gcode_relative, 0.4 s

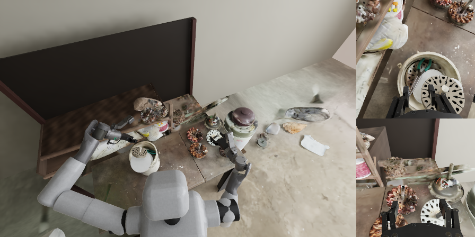R 471 -321 261, 93 28 -25, 29 -96 1, 72. L 458 230 333, 30 -41 -86, -69 -72 11, 34. Camera -96 -37 1216, 62 -3 -79, -8 -100 -3

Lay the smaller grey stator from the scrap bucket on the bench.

T2 G91 G1 X-26.0 Y-20.2 Z1.1 A1.6 B3.6 C-4.8 S34.2
